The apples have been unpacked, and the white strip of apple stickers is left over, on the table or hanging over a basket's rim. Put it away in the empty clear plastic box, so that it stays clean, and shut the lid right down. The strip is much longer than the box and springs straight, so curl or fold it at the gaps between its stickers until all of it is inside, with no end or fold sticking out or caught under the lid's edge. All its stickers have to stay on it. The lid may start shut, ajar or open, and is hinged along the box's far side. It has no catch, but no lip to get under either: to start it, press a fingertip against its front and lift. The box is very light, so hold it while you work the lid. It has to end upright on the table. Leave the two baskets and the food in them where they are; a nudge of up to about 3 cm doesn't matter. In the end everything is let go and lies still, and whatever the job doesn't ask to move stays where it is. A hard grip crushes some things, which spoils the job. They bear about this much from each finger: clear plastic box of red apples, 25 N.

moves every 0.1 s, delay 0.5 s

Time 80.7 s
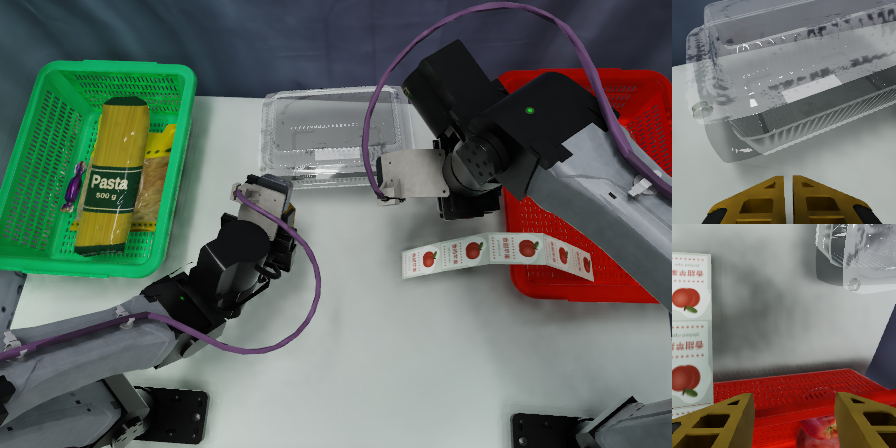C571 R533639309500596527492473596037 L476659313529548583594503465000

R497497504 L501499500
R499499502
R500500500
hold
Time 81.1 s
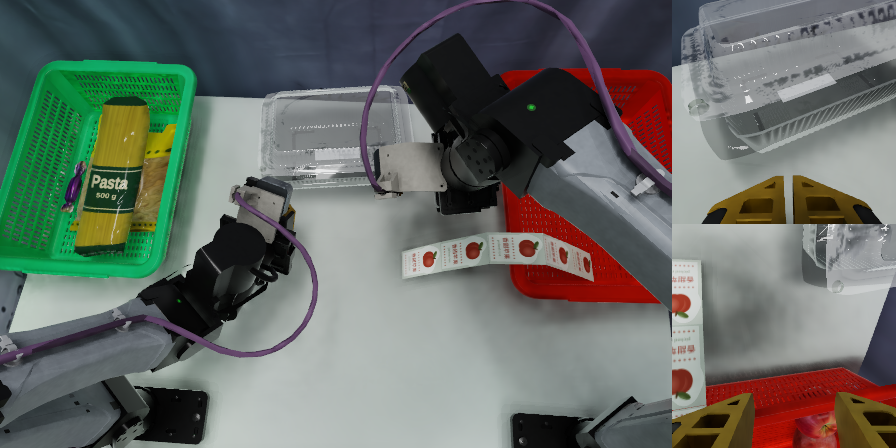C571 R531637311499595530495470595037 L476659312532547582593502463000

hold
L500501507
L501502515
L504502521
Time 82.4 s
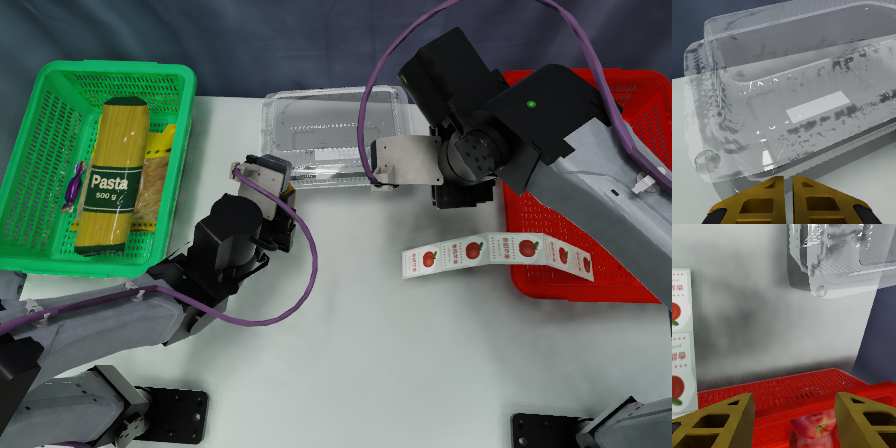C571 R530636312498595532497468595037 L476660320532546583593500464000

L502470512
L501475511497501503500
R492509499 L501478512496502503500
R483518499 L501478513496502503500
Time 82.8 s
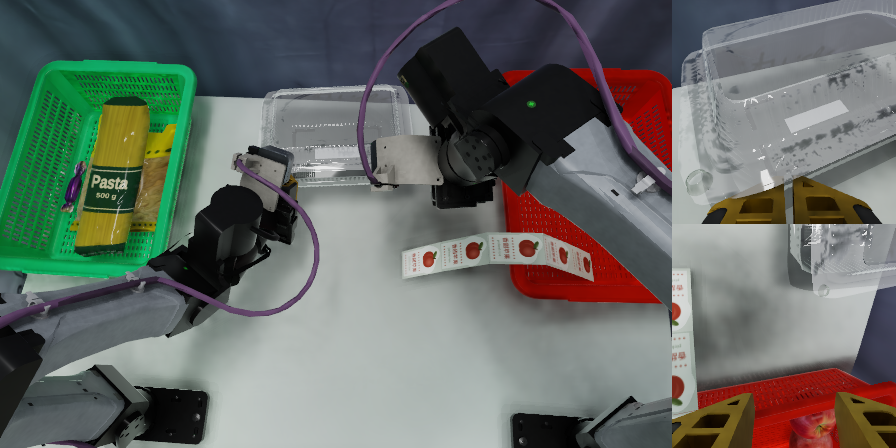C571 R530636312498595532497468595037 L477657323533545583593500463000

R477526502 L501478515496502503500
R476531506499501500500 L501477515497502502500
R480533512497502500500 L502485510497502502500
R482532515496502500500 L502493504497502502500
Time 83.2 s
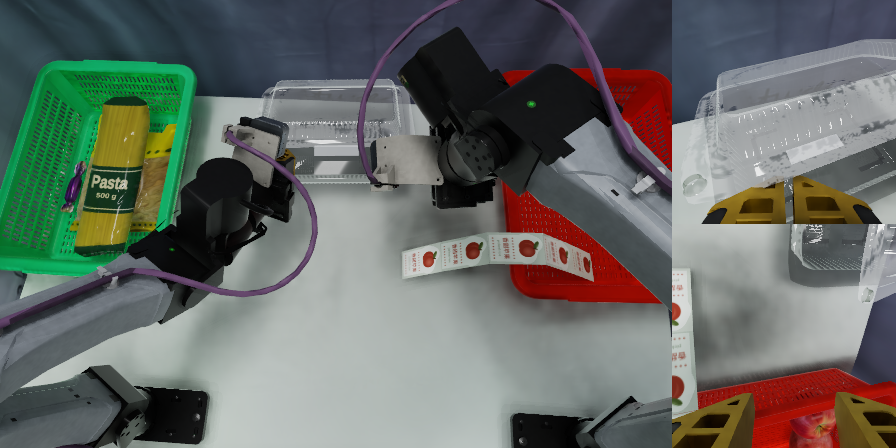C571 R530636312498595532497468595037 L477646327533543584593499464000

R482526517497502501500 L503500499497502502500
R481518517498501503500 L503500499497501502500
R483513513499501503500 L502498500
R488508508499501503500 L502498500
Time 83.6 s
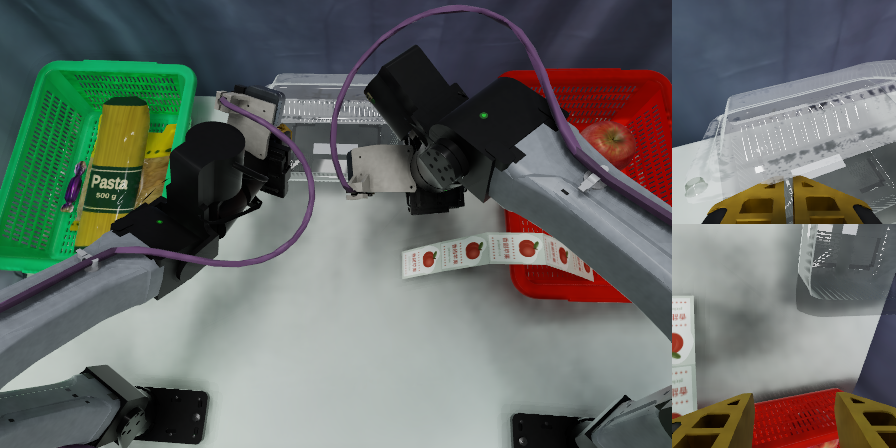C571 R523643313498595531494469595037 L477639333533543584593499464000

R490509505498501503500 L503497501
R490509504498500503500 L502497501
R490509504498500502500 L502499500
R491510503497500502500
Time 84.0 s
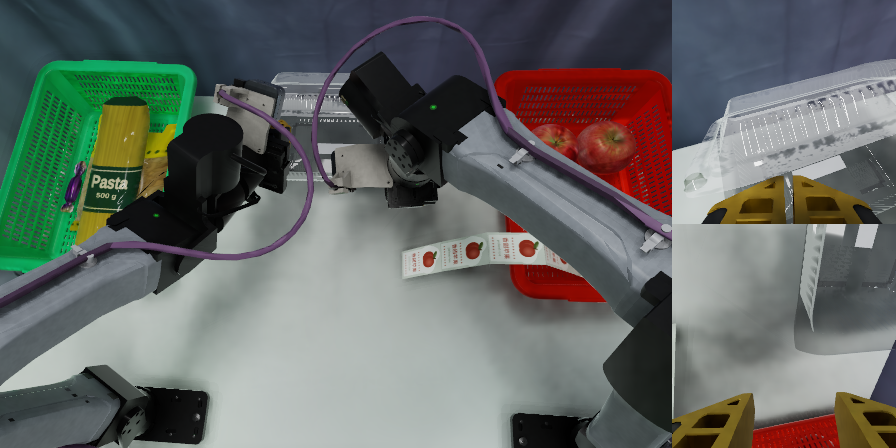C571 R519652318501596527495473596037 L477639333533545583593499463000

R491509503497500502500
R491509502497500503500
R491509501497500503500
R493508500497500502500
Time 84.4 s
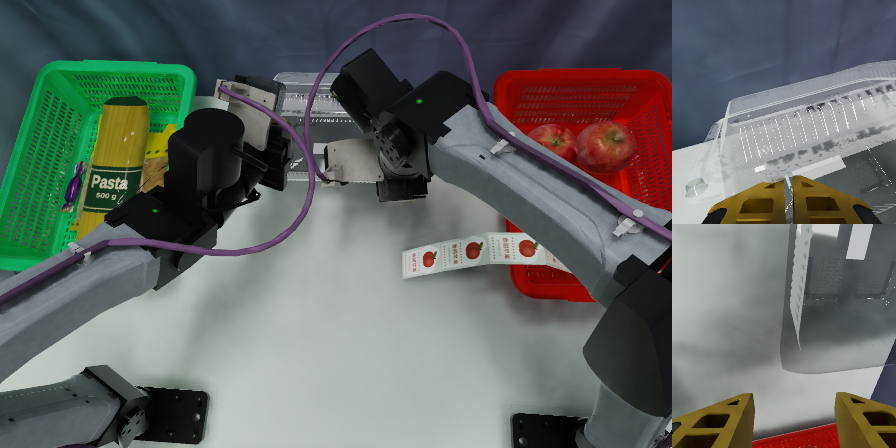C571 R517654320501596527495473596037 L477638334533546582593500463000

R494506499497500502500
R495504498498501502500
R496503497498501502500
R497503496498500502500
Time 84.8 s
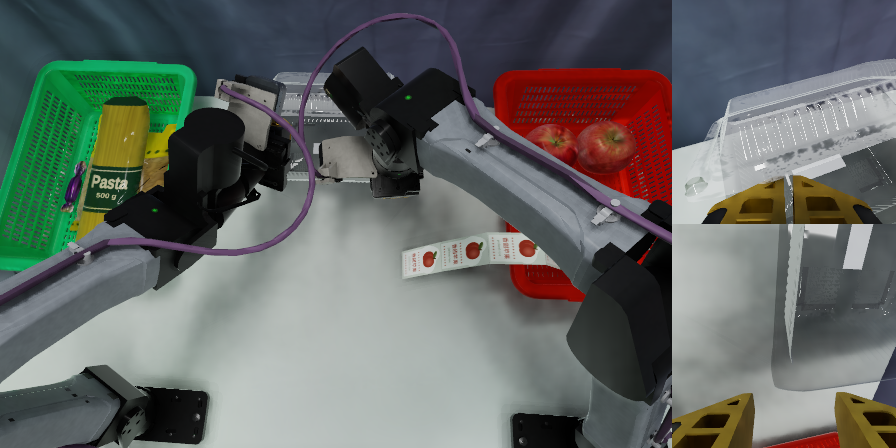C571 R515656322501596526495474596037 L477638333533547582593500463000

R497504497498500502500
R497503497498500502500
R498503497
R499503498
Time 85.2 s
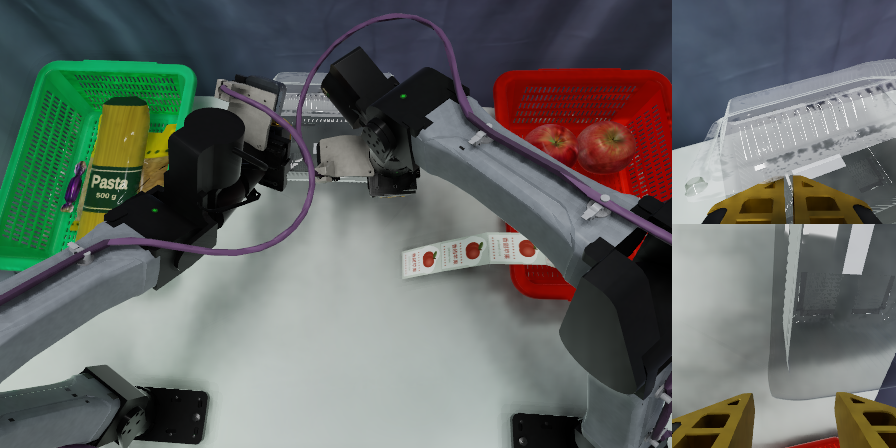C571 R514657323501597526495474596037 L477638333533547582593500463000

R500503499
R500503499
R501503499
R501503499
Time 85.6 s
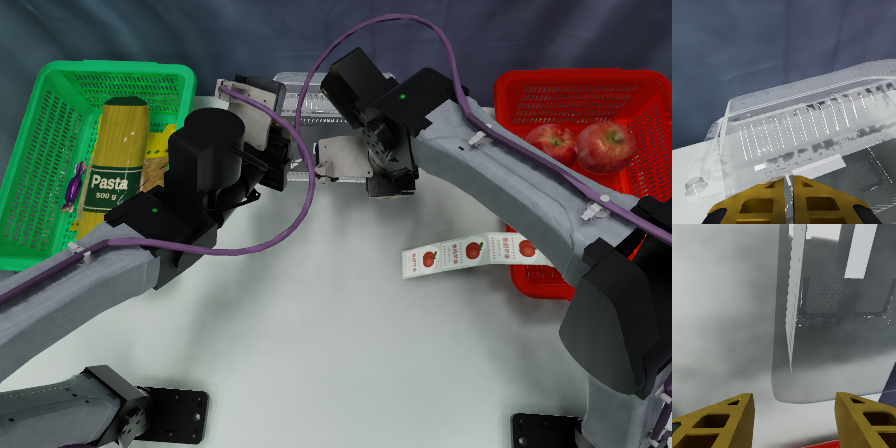C571 R513657322499597525496475597037 L477638333533547582593500463000

R502503499
R502503499
R502503499
R502503498
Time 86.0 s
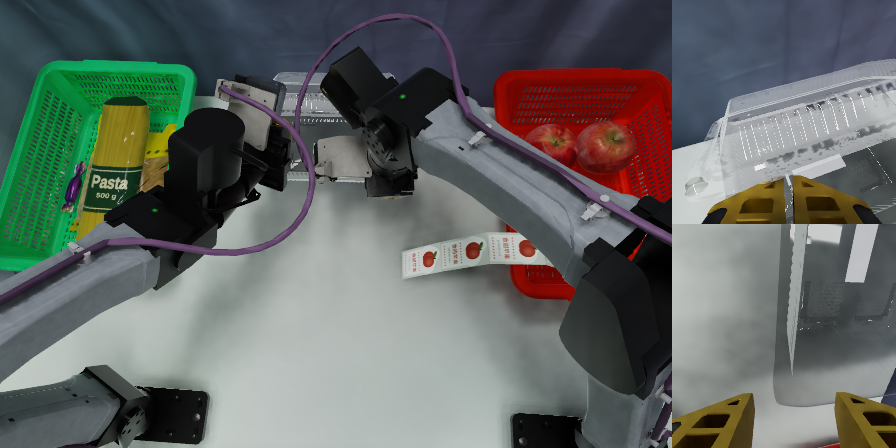C571 R513657322498597525496475597037 L477638333533547582593500463000

R502502499
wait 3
R492505501500505500500
R485508502500510500500
R483508503500511500500
R486505505501508500500
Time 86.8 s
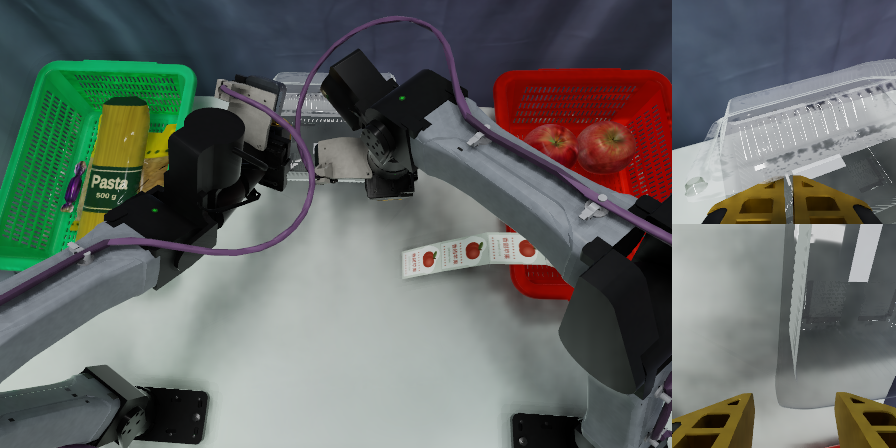C571 R513658322499597524496476597037 L477638333533547582593500463000

R493500507503505501500
R498499509503504501500
R499500509503503500500
R500502509503502500500
R500503509503502500500
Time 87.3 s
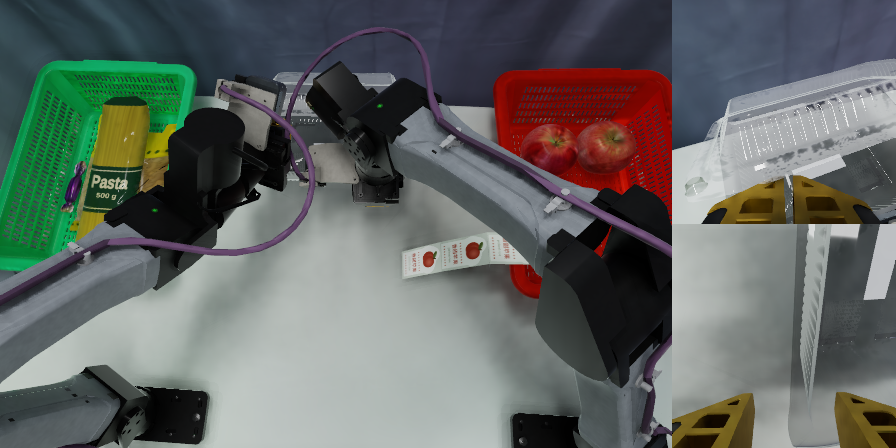C571 R509664322500598522502478598037 L477638333533547582593500463000

R500503510503501500500
R501505509503501500500
R502504507
R502502505
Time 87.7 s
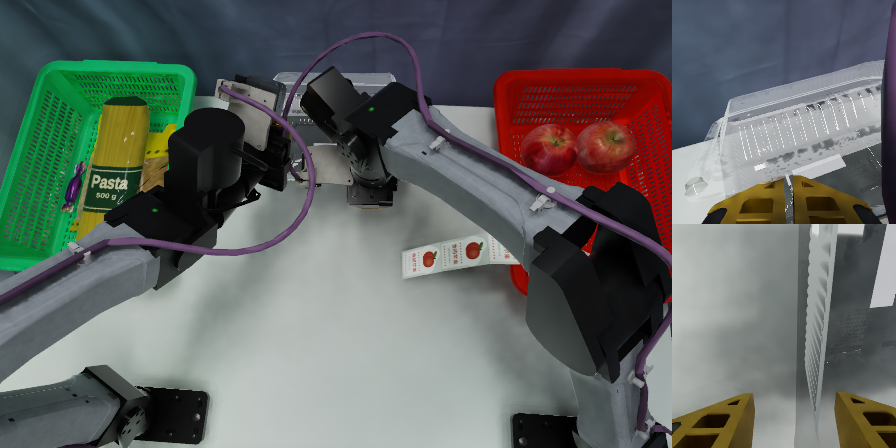C571 R508666322501598521505479598037 L477638333533547582593500463000

R503500504
R503500504
R504500504
R503500503
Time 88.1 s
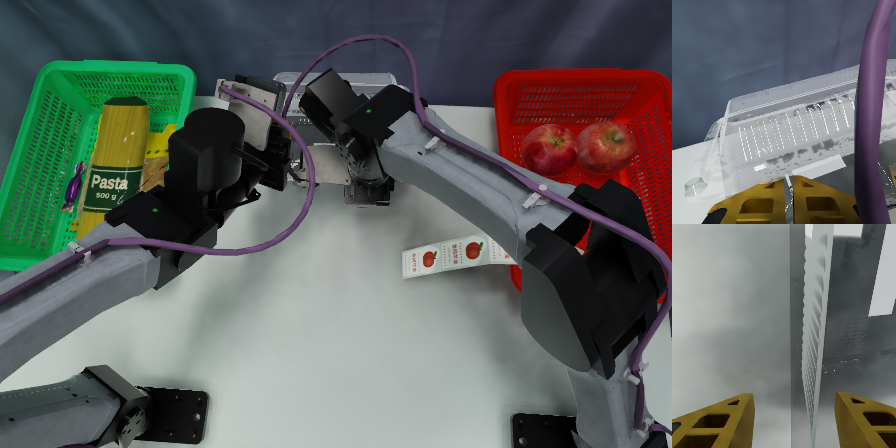C571 R507667323500598522505478597037 L477638334533547582593500463000

R503500503
R503500502
R502500502
R502500501
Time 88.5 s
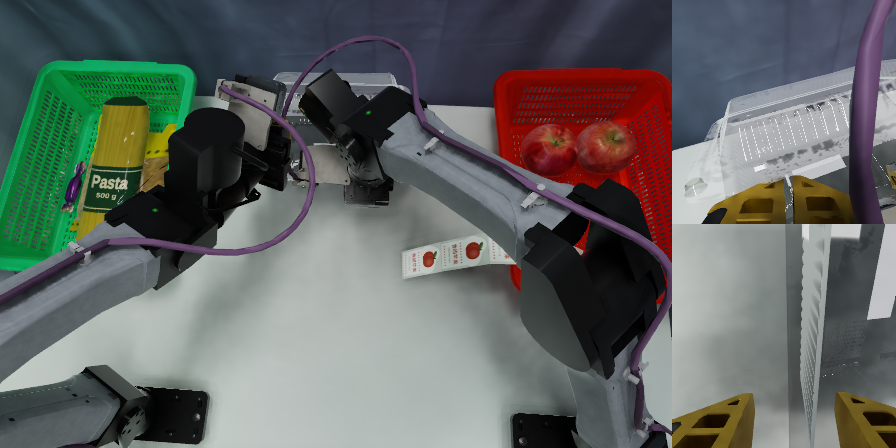C571 R506668323499597523505477597037 L477638334533546582593500463000

hold
hold
hold
R501500500500500500495 L500500500500500500507
R500500500500500500495
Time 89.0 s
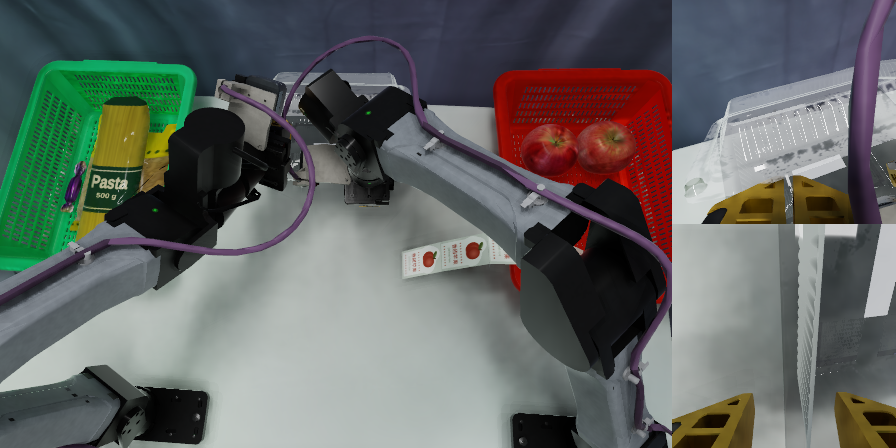C571 R507668324500597524505476597037 L477638334533546582593500463000

R500500501500500500494
R500499501500500500494
R500499501500500500494
R500499501500500500494
R500499501500500500494
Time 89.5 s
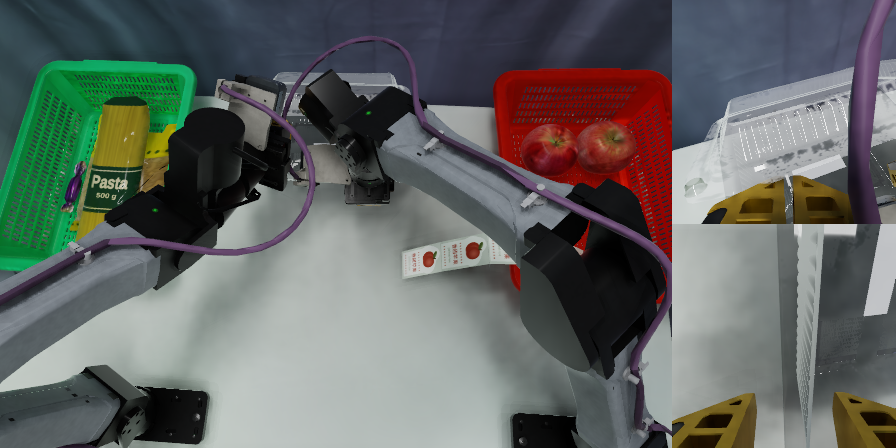C571 R507668324500597524505476597034 L477638334533546582593500463000

R500499501500500500494
R499499501500500500494
R499499500500500500494
R499498500500500500494
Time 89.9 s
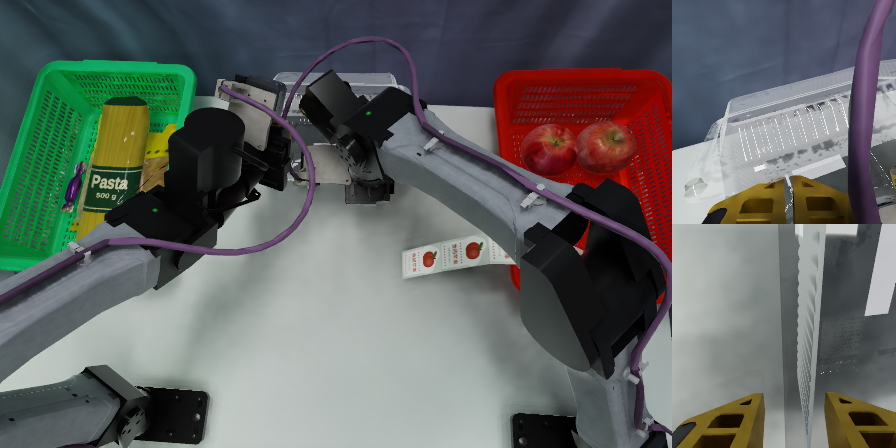C571 R507668324501597524505476597025 L477638334533546582593500463000

R499497500500500500494
R499497500500500500495
R498497501
R498497501
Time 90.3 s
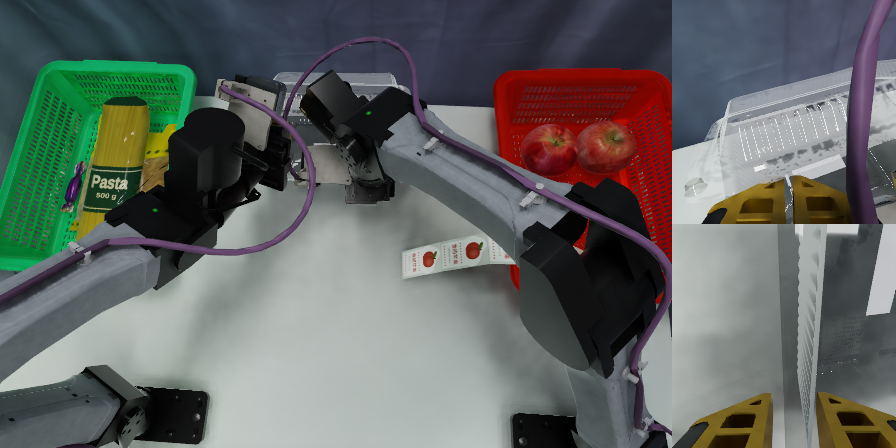C571 R507668324501597524505476597018 L477638334533546582593500463000

R499497501501500501507
hold
hold
hold
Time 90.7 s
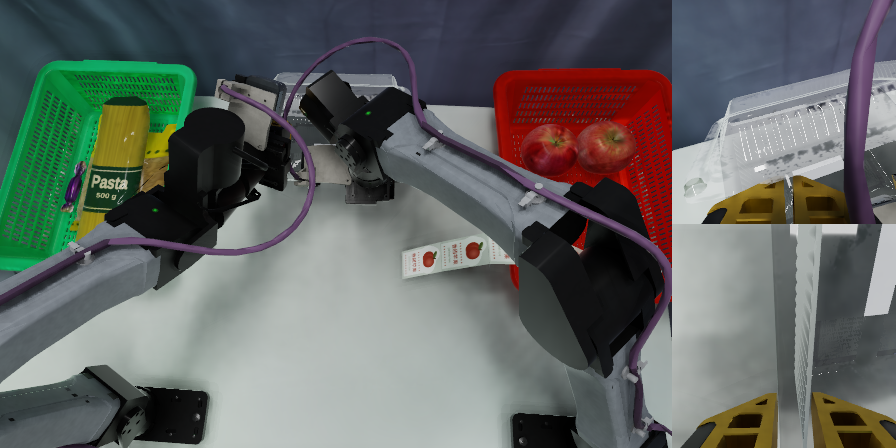C571 R507668324501597524505476597013 L477638334533546582593500463000

L496504509
L492507518
R500499493 L495497520
R500499486 L498481518
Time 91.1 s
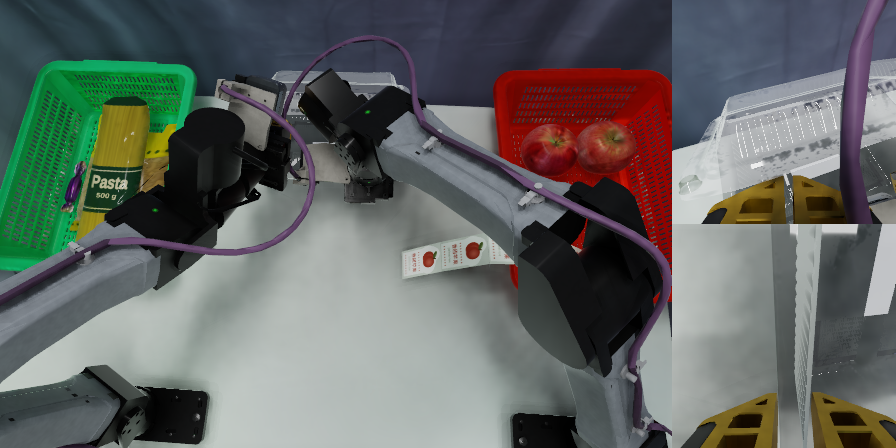C571 R507668324501597524505476597013 L477638334533546582593500463000

R501499481 L505467516503503499500
R502498478 L505470514
R500498475 L501482513498502501500
R499497473 L500491514495502502500
R499497473 L500498515494501503500
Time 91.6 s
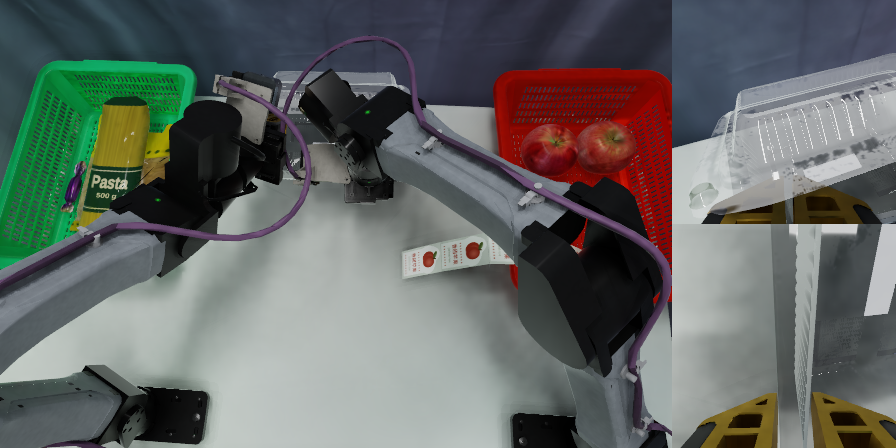C571 R507668324501597524505476597013 L475642337531549582594500465000

R499497472 L500500516495501503500
R499497473 L500503516495502503500
R499497473 L500504517495502502500
R499497479 L499505511496502502500
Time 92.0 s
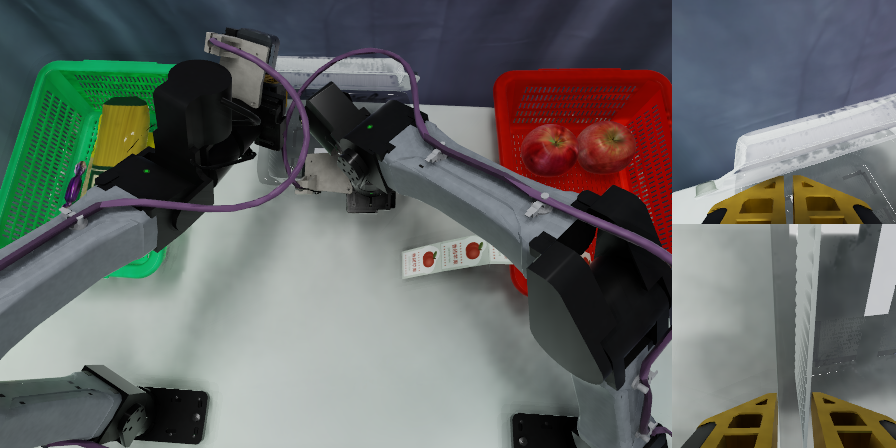C571 R508668321501597526506474596013 L477629344533541585593499464000

R499497485 L500505504496502502500
R500497490 L497506486497502502500
R500497491 L493506475497502502500
R500497491 L491506467497502501500
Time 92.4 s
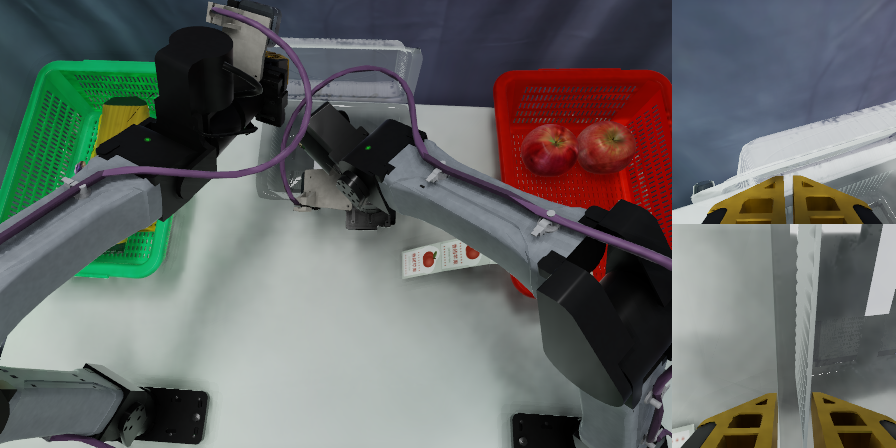C571 R507668314501597526506474596013 L477626351533543584593499464000

R500497491 L488501463
R499497492 L492494470
R499497495 L495496476
R499497497 L498499484
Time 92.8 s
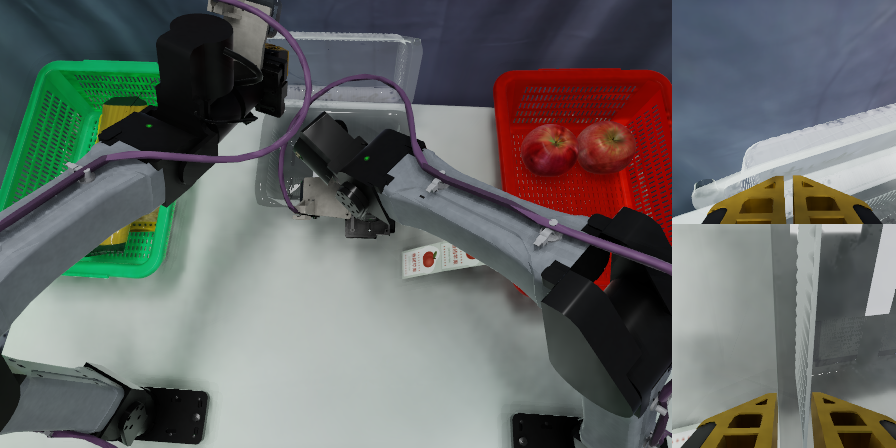C571 R507668312502597526506474597013 L477626353533544584593499464000

R499497499 L498503487
R499497500 L498502489
R499497500 L498501490
R499497500 L498500490
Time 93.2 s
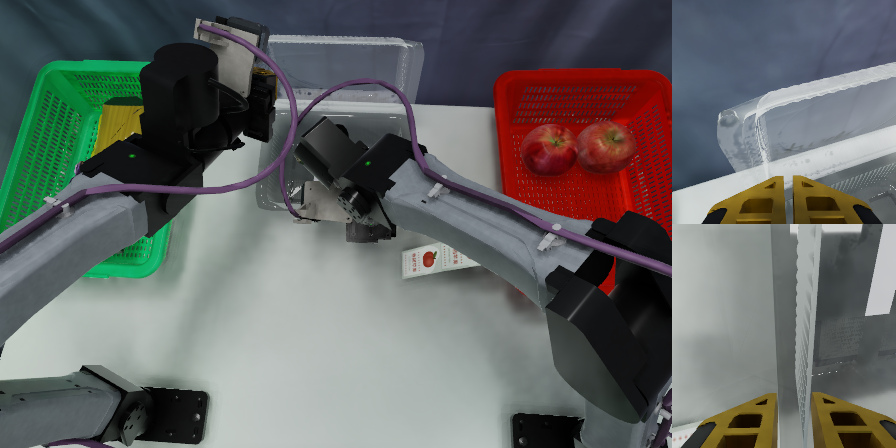C571 R508668310502597525506475597013 L473628345533545583593500463000

R500497500 L498500490
R500497501 L499500491
L499501494
L499503497
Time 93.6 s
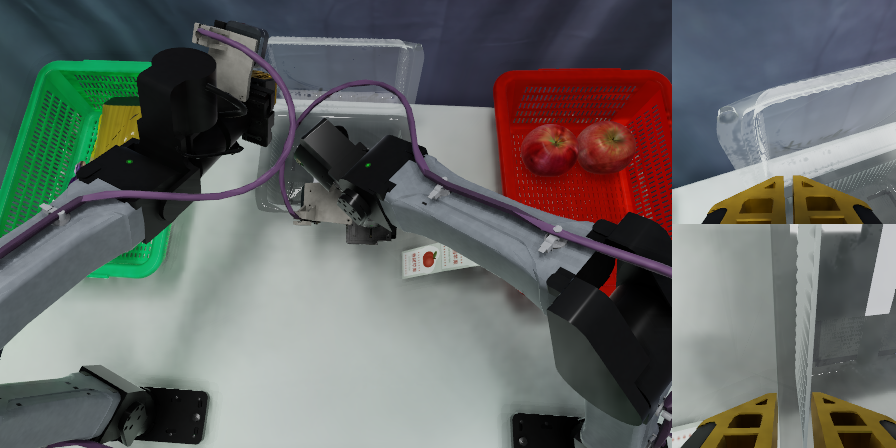C571 R507668310501597525506475597013 L473628344533545583593500463000

L499504499
L499502499
hold
hold
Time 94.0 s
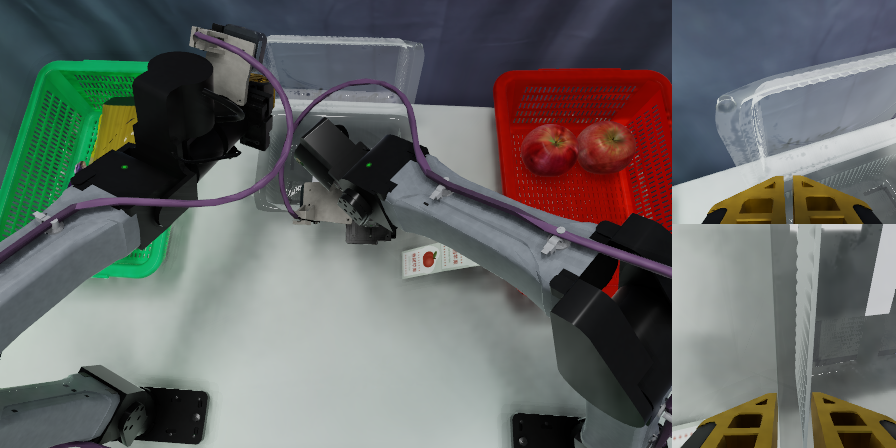C571 R507668310501597525506475597013 L473627342534545583593500462000

hold
hold
R499499501500500500540 L487495500498502502500
R499499501500500500540 L475492499495505503500
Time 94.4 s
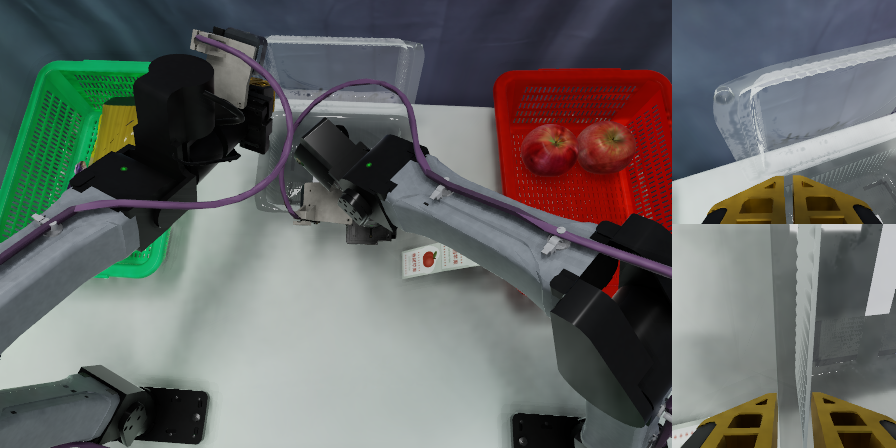C571 R507668310501597525506475597013 L473628341533547582593500462000

R499486498500500500536 L466488498493508505500
R499473494500500500515 L462483499493510505500
R501463490500500500507 L468481498493513505500
R503458487 L470483496492515506500
R518459483497500499500 L471487496490517507500
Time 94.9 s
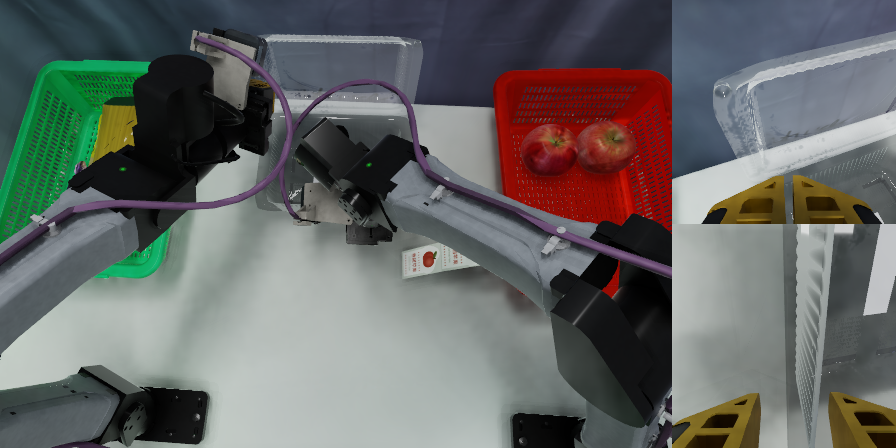C571 R508668310501597525506475597041 L472629341534548581592500462000

R532463480493499498500 L471491497487519508500
R548468477489499498500 L471497500485521508500
R557471477487498497500 L471507502482522509500
R564480477486497497500 L474515499480521508500
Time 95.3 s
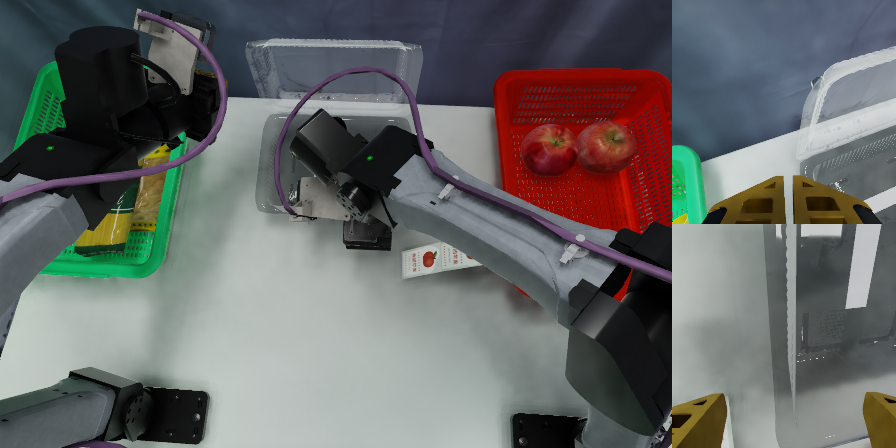C571 R507660309500597526506474597066 L457625342534556576591500459000

R567491472484495496500 L478514496481520507500
R568506470483493495500 L486513493484517504500
R568513471483492496500 L492512491487514502500
R561516473484491497500 L498512491490510500500
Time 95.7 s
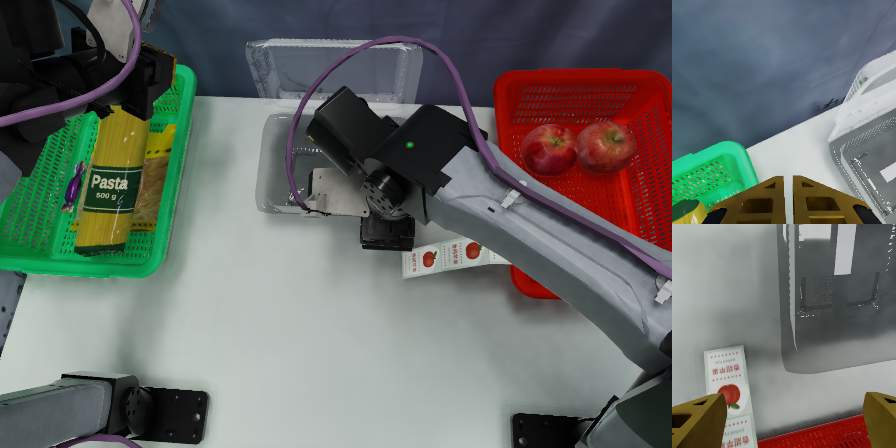C571 R514645304497597524508477597066 L444617344537563568586504449000

R555515476485491498500 L501511493493508499500
R538513480488491499500 L502509497495505498500
R526512483489492500500 L502507500496504497500
R513511486491492500500 L502506501496503497500
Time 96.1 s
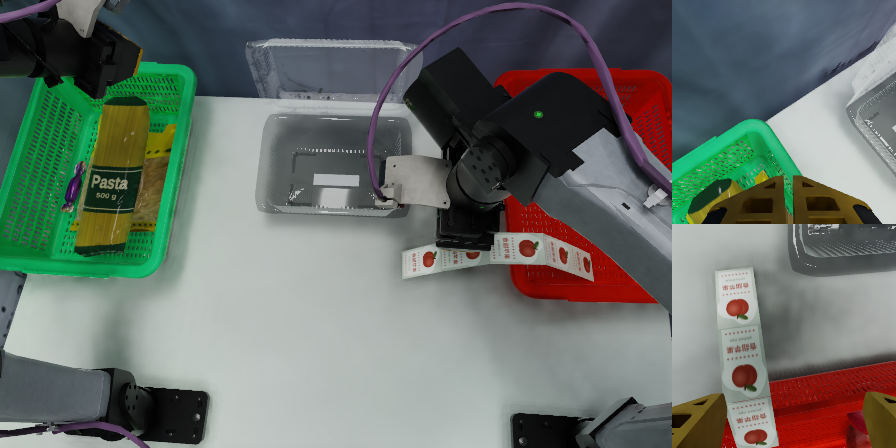C571 R532637301498599516510484598066 L436617347539574555579504439000

R507511487492494500500 L501506502496503497500
R504511488493495499500 L501506502497502498500
R504511489493496499500 L501504501498502498500
R504510489494497499500
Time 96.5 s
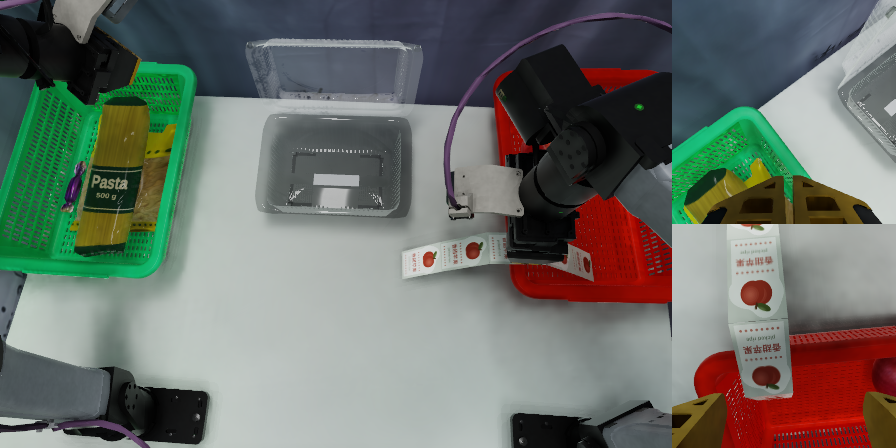C571 R551639296499600507508493599066 L435618344540578549575502434000

R504510489494497499500
R503508491495498499500
R502504495497499500500
R501502498
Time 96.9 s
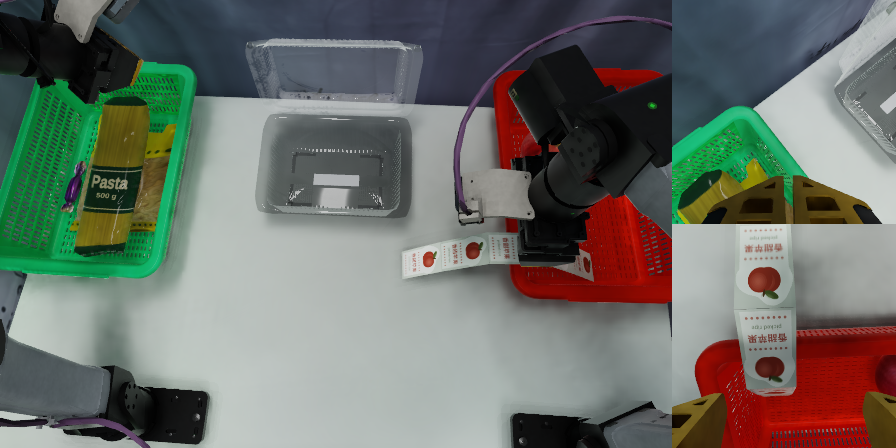C571 R553639295498600504504496600066 L435620344543578545574499433000

R501502499
hold
hold
hold
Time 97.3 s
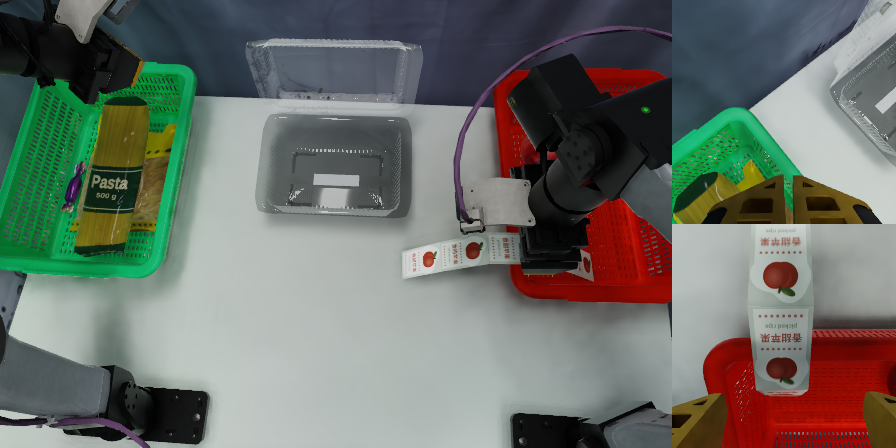C571 R554641293499600500502500600066 L436620344544578545573498432000

hold
R500511499
R501519497
R500523499
R497515507505501502500
R495510513507501503500
R495508515508501503500
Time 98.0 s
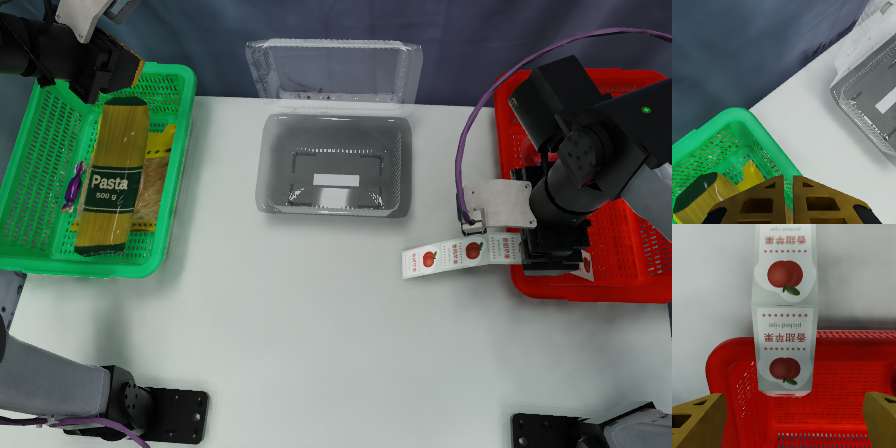C571 R554641292499600499501501600066 L436620344544578544573497432000

R495508514507501502500
R495506513507501502500
R495505513507501502500
R495506513506501502500
